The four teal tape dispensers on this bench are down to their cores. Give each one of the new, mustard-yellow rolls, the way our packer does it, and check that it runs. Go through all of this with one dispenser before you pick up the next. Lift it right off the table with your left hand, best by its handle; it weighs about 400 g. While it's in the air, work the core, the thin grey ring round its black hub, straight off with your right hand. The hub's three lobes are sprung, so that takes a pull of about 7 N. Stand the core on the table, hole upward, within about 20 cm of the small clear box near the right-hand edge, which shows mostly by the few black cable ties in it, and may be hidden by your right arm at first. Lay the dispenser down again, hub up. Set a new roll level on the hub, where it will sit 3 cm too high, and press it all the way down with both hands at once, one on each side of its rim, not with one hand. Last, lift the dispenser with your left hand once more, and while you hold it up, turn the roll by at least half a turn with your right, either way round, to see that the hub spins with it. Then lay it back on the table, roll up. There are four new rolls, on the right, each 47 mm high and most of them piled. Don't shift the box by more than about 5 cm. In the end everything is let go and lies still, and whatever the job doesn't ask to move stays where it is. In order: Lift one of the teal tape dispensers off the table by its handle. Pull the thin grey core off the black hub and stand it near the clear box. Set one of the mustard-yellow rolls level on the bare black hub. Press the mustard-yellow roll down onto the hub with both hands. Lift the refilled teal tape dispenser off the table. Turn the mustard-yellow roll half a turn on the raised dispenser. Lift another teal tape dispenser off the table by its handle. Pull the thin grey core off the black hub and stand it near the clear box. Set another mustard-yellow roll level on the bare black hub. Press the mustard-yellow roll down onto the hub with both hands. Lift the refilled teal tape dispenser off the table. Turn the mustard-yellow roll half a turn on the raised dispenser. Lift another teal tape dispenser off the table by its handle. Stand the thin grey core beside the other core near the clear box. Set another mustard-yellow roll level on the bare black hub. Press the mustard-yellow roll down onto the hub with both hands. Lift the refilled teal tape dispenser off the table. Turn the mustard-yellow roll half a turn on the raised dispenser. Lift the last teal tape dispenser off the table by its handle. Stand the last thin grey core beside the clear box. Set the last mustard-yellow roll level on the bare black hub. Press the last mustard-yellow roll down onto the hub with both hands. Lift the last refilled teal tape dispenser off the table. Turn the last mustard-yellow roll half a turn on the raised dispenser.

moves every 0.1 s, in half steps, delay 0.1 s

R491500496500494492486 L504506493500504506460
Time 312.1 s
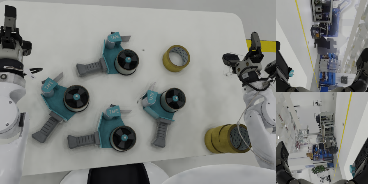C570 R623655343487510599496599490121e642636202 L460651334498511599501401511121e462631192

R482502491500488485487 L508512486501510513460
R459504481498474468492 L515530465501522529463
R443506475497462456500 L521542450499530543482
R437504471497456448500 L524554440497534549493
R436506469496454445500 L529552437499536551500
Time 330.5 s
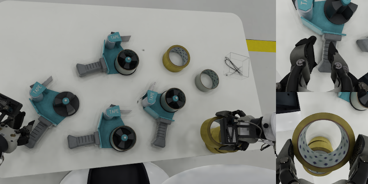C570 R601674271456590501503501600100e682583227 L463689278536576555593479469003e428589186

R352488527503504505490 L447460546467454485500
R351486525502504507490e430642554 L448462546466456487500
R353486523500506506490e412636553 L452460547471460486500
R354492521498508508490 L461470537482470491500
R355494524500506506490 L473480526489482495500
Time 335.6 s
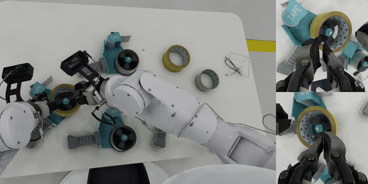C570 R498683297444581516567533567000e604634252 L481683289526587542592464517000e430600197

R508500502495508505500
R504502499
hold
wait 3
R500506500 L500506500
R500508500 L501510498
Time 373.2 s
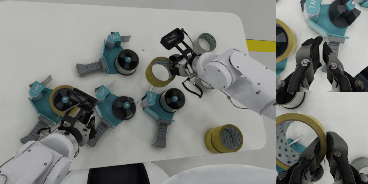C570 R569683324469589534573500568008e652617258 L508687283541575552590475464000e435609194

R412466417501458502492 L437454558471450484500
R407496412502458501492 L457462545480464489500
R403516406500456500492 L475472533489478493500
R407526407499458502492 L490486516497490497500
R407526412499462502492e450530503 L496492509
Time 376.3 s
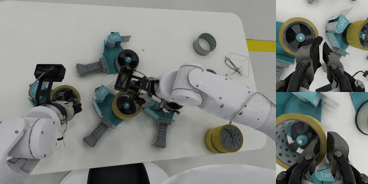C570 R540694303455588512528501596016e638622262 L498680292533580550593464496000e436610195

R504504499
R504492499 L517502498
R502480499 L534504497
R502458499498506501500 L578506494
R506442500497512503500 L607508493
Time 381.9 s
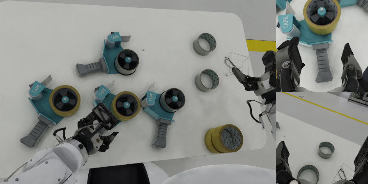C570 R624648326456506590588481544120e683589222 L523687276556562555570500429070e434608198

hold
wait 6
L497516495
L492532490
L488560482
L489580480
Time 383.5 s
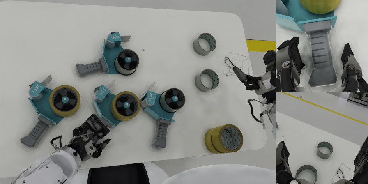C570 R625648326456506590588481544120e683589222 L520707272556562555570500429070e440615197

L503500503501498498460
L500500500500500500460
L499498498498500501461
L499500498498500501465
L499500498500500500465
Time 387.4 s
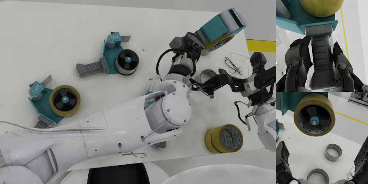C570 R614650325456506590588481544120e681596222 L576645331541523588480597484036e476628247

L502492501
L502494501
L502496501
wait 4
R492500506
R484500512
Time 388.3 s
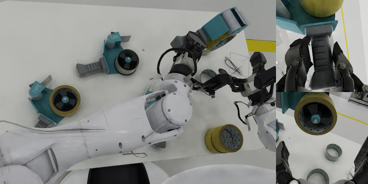C570 R613650325456506590588481544120e681598222 L577644331541523588480597484036e476628247

R468498527501498502500
R456500540501498504500
R456498550
R459498553
R472498542
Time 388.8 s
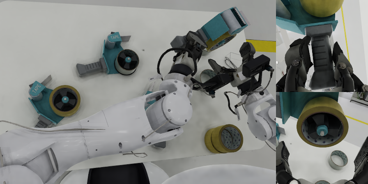C570 R604650335455506589587482545120e677606224 L577644331541523588481597484036e476628247

R481498532
R492500516502498501460
R497500505502498501460
R501502502500500500460
R499502502500500500460
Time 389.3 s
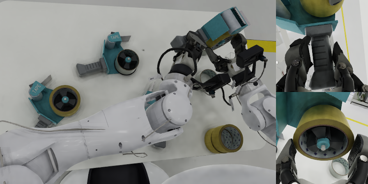C570 R601650339455504589587482545096e674611227 L576644331541522588481597484036e476628247

R500502500500500500460
R502502501500500500460
R502502501488500524490
R502502501475502547490
R500502500464504567490
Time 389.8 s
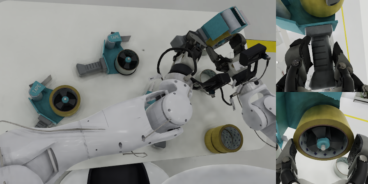C570 R601650339454504589589502546095e673612226 L576644331541522588481597484036e476628247

R500502500456504581490
R502502499454506587490
R502502499456506588490
R501500498456506588490
R500500500455504585490
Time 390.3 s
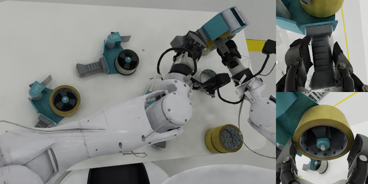C570 R601650339454504589554581524095e671615222 L576644331541523588480597484036e476628247

R500500500455504585490
R500500500456504588490e479526476
R500500500456506588490e478528474
R502500499454506587490
R502500499454504587490
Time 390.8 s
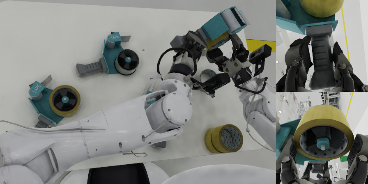C570 R601650339454505589475595482095e667621218 L576644331541522588480597484036e476628247

R502500501456504588490
R502500501456506588490
R502500501454506587490
R502500501454506587490
R502500501454506587490e454536471
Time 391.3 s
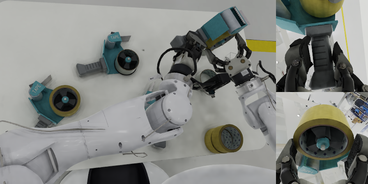C570 R601650339453504588417531455095e661626213 L576644331541522588481597484036e476628247

R502500501466504567490e459530475
R502500501475504549490
R502502501484502529521
R502500501493502513521
R502500501497502503517
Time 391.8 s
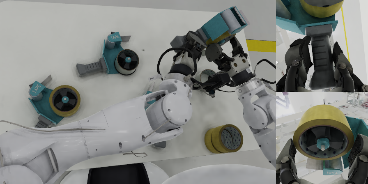C570 R601650339454504589412486455111e655631209 L577643331542522588481597485036e476628247

L495502503
L495502503
L495502503
L495502503
L498502501
L498502501
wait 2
R507500489
R512500478
R533502467
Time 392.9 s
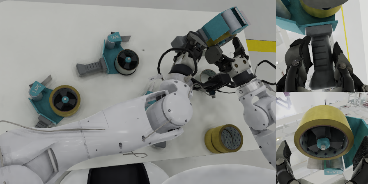C570 R603650337455504589411486455114e656629207 L577644331541522588481597484036e476628247

R551502462501498498500
R544506472508494479494 L490498491495498495490
R529508485514492462494 L478496480492498492490
R499506496520486439500 L453488450480492480490
R478508498527484420500 L433484426469488469490
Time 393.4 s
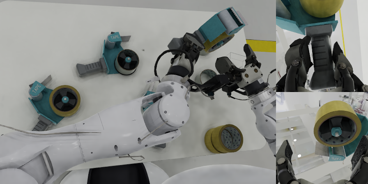C570 R611652331451509587415515450109e663623205 L571643326540527588488596476036e471628242

R461502498531480413500 L420480413464486464490
R457504497532478411500 L415478407462486463490
R459500499532478411500e526476536 L416488410463486461490
R459500499532478411500e519480536 L420502413465484462490
R457500499531478415500 L428542421462484465490
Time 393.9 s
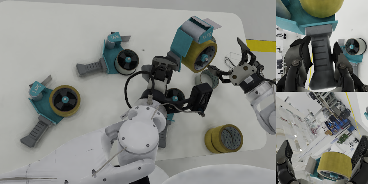C570 R601653331451526583469584455109e670616213 L550641304540542582525581446036e454627221

R457502497528478416500 L436572427462486465490
R457502497524470424500 L439592432462486465490
R457500499518462430500 L441598435460486465490
R462500502511452428500 L442604437460484465490
R460498502507444427500 L440606439462484465490
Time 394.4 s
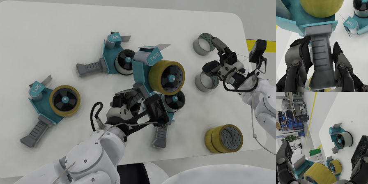C570 R591656330451547573545586475109e673611226 L534663288546555570556543429036e440616203

R465494505507440427500 L440604437462486465490
R465494507505440425500 L438604438461484467490
R468494510505440425500 L449600451468488473490
R462490511507440427500 L461596459476492479490
R464492511506444431500 L479586478488494489490
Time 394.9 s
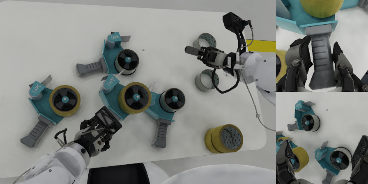C570 R582658329461578548592534520109e669605248 L521689274555560558571503430036e435609195

R461492508505446435500 L494580490495498497490
R471492509506462454500 L505564495
R477492508503478472500 L504554499
R493500502499490487500 L506534500
R495500503 L507520498
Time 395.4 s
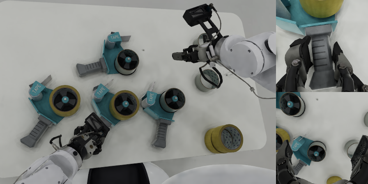C570 R576657330478588541588500548109e660598265 L520705273554561557572501431036e440615195

R504502501 L507508498501500496529
R504502501 L505504497501500498529
R502504499 L503504495498500499524
R502504499 L502504492498500499506
L502504492
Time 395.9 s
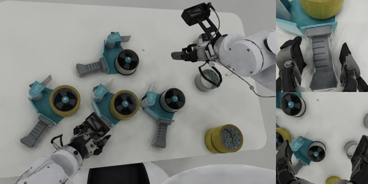C570 R576657330478588541588500548109e659598266 L520706274555560558572501431063e441616195

L502504492
L502504492
L502504494
L501502496
hold
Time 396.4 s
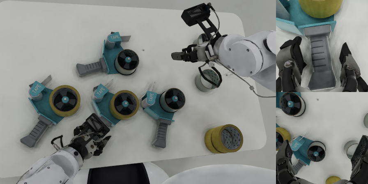C570 R576657330478588541588500548109e659598267 L521706273555560558572501431063e441616195

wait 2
R492500508 L500488500
R483502516 L500474500
R466504526 L499446510500504500500
R454506533 L496426522
R457504528 L494424561502516501507
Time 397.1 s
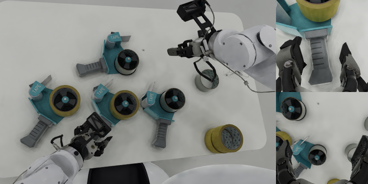C570 R571658335478589541588500547109e655599269 L521697274556561556571500430063e438614198

R468502520 L495434590502526501507
R483500510 L485440628505530503500
R493500502 L485448637505534503500
L482466648506532502500
L483482651504532501500
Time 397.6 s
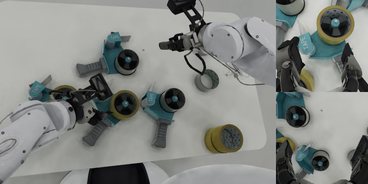C570 R567659338478589541588500547109e650600273 L520685299571561535545498411070e439614216

L485500643503530503500
L490506640503528503500
L493506604502520501500
L493500575502510501500e534474590
L495504534e510476548
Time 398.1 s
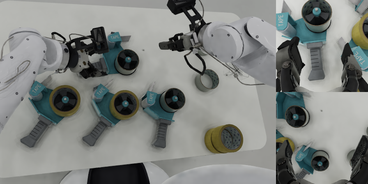C570 R567659338478588541588500547109e650600273 L518687326577560518524499403070e451618241

L495502513
hold
hold
L499498504
L499498504
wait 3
L494516498
L488532497
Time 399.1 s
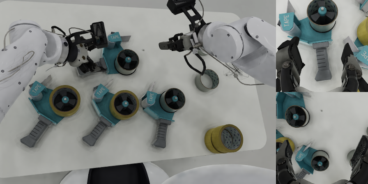C570 R567659338478588541588500547109e650600273 L518688328577561519524500403070e453615247

L484564492
L482584491499502502500e536500534
L488580491e543500540
L488566497
L498536499
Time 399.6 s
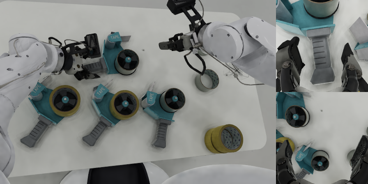C570 R567659338478588541588500547109e650600273 L514705327577561518523500403070e460616252

L498518499
L499504502500500500460
L500502500500500500460
L500500500500500500460
L498502499500500500462
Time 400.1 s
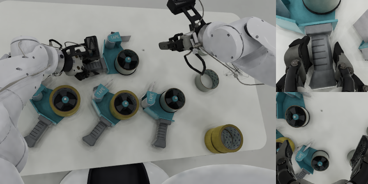C570 R567659338478588541588500547109e650600273 L515706327577561518523500403036e464617255

L499504498500500500465
L497504497499500502465
L499504498499500502465
L499504498
L499504498
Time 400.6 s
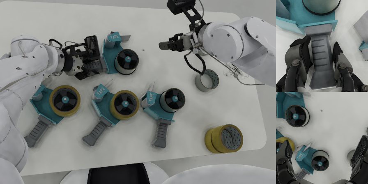C570 R567659338478588541588500547109e649600273 L515706327577561518523500403036e463617254

L499504498
L499504498
R484502500 L499496498
R469504500 L499488498
R438510500 L499466498
R417514503 L502444501
R426510499 L516422502503494495490e432470474
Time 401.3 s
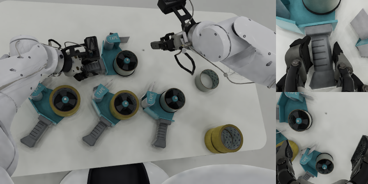C570 R557661338478589541588500547109e643601276 L513703325575564517523499403036e457615250

R449504499 L529410501503488495490e428466467
R477500502 L543408485501482496490
R491498502e490512497 L556404482502474494490
R499498504e497512495 L551424480502482492490
L537446487503490495490
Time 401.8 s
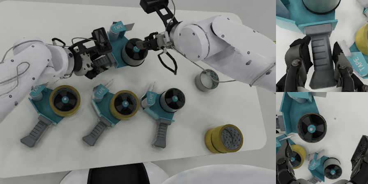C570 R551662338478589541588500548109e635603278 L522684323571563531541499409036e443611241

L516470496501494498490
L512478501
L507486506
L507486506
L507486506
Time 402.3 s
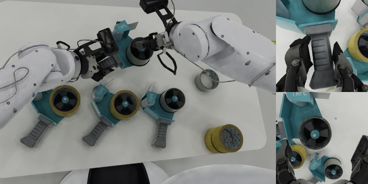C570 R550662338478589541588500548109e635604278 L523682322570563533543499410036e441610238

L507486506
L505486505
L503490503
L503494503
hold
hold
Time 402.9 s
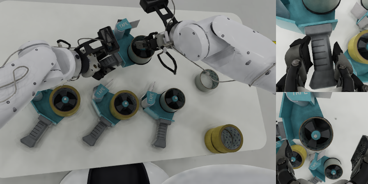C570 R550661338478589541588500548109e635604278 L523681323571562533543499410036e441610239

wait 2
R497508497
R493516496
R486536492501500498500
R480552489
R483562485
R490562489
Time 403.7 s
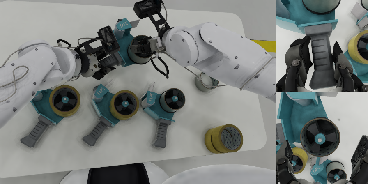C570 R547670337478588542588499547109e632607277 L523680323571562533543499410036e441610239

R498548493
R499534496
R501518498499500498460
R501508498499500498460
R498502499501500498460e497510495
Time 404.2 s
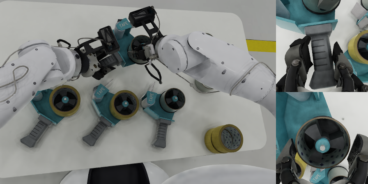C570 R547678336479589541588499547088e630611275 L523681323571562533543499410036e441610239

R500500500500500500460e498510493
R501502498500500500460
R501502498500500500460
R501498498493500513490
R501492498486500523490
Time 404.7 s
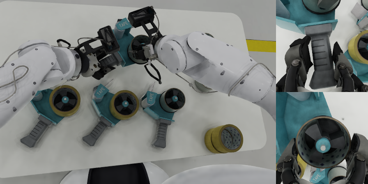C570 R546677336476589539588502548088e629612275 L523681323571562534543499410036e441610239

R502488501497500503490
R502488501511500480490
R496488499517498474490
R494486498519498474490
R496486501505498497490 L496504499
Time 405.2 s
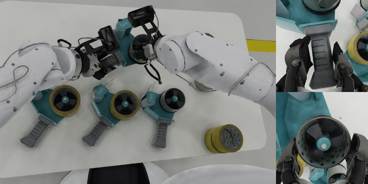C570 R547675336485589544588492547088e629611276 L524680323571562533543499410036e441610239

R496484501489498520490 L496504499
R499482504482502528490 L496504499
R499484502482502528490 L498504499
R499484502498500506490e504510493
R499484502515500483490e481496508
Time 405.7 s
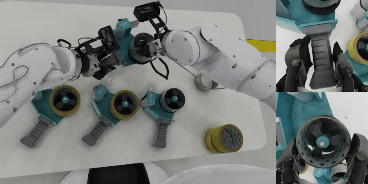C570 R548673336474589536588506547088e632611275 L524680323571562533543499410036e441610239

R492484500519500474490 L496502499
R492482500519498474490 L496502499
R491482502505498497490 L496502499
R493482502489498520490 L496502499
R501482504482502528490
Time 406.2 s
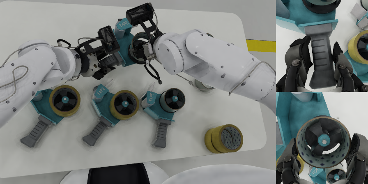C570 R546670335481589541588496548088e629609277 L523680323571562534543499410036e441610239

R503482505484502529490
R501484502498500506490
R504490501513502481490e481496508 L506496500
R493474496510498484490e480492511 L506496502
R491464496 L504496501
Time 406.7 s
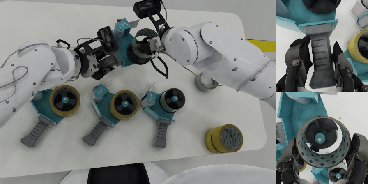C570 R547666335480589540588499548088e631609276 L523681323570563533543499410036e441610238

R498458506 L504496501
R498458506 L502498501
R501474504
R499488502
hold
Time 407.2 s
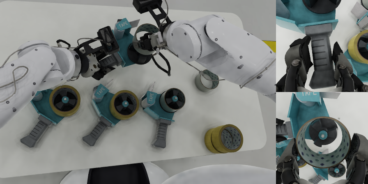C570 R546660336480589541588498548088e632607277 L523681323571562534543499410036e441610239

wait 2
R515496498
R529494493
R569496483 L503514521501494502490
R598498472500504500490 L504528540501488504490
R625500467500506500490 L503534544499486504490
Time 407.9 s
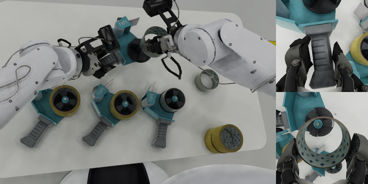C570 R558658332480589541588498547088e642606272 L524683327569563537547501412036e443611240

R629500464 L501536542497486505490
R635502465501504498490 L500522523499492504490
R636502463501506498490 L500506506
R631516464501506498490
R629530466501506498490 L498504499
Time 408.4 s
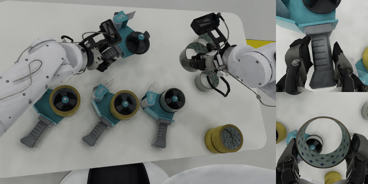C570 R589659323480588542590499545088e667601254 L524687332565564540552501415036e448614243

R626552463499506498490 L498504499
R621564464499506496490
R620572461497506495490
R618572461497504497490
R622574462497506497490
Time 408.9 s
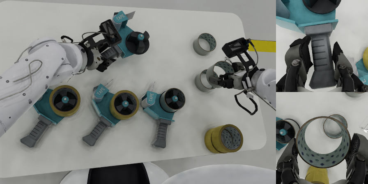C570 R617673315481588544591499542088e680591236 L524687332565564541552501415036e448614243

R622576460497506495490
R607578464497504495490
R589578468
R553580479
R528582487498502499490
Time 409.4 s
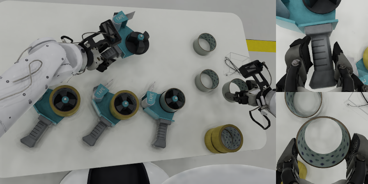C570 R641692309485589544592497539088e683587229 L524687332565564541552501415036e448614243

R504572493
R500564494
R497542497
R497528497
R498514499500500500517
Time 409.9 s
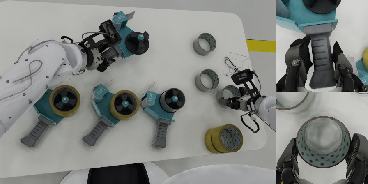C570 R641704308484589543592498539088e681593231 L524687332565564540552501415036e448614243

R499506498500500500517
R501502498501500498514
hold
R499502498
R499502498
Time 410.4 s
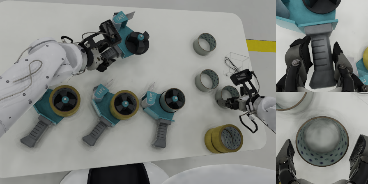C570 R641705308485589544592497538103e681593231 L524687332565564540552501415036e449615243

R499502498
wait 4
R500486500 L500514500
R500472500 L500530500
R499442487496500499518 L501558496
R496418474494500498518 L501576496
R488408445489500495511 L499572496
R485410417482500491500 L499560498
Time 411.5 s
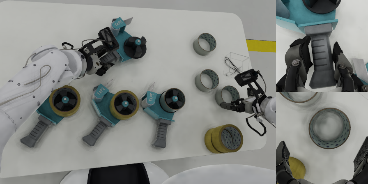C570 R639691300486592537592498539120e683584227 L524701332565564541552501415036e454618245

R475422398479500492500 L500536500
R475432392479500492500 L501522498
R473456383477498492500 L500510500498500499529
R471474381477498492500 L500504500498500499529
R477488407483500493500 L500502500500500500524
